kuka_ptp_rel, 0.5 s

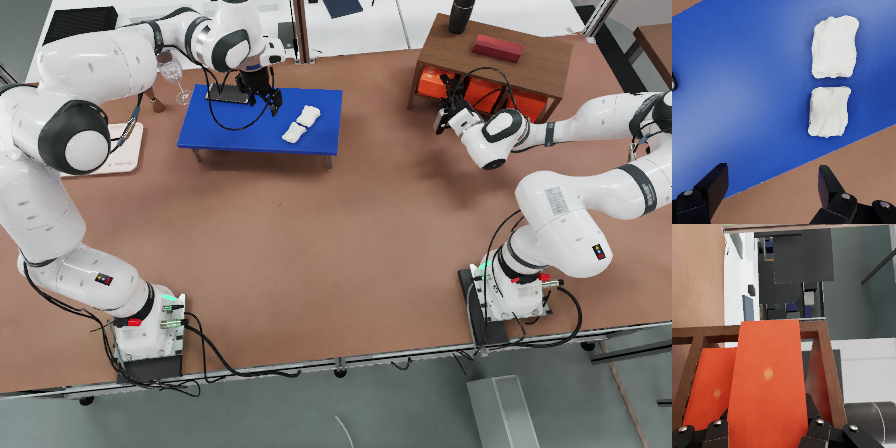R joints -77 68 64 -140 148 125 44, 626 -446 170, 97 24 0, 0 -3 100, 50. L joints -26 18 -14 -100 6 117 -5, 511 141 254, 0 0 -100, -59 -81 0, 76. Camera -320 -10 1136, 43 -3 -90, -10 -99 -2

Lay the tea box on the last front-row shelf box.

R: PTP_REL {A1 -0.10, A2 0.82, A3 0.07, A4 0.30, A5 -0.06, A6 0.12, A7 -0.32}
R: GRIP(88.9)
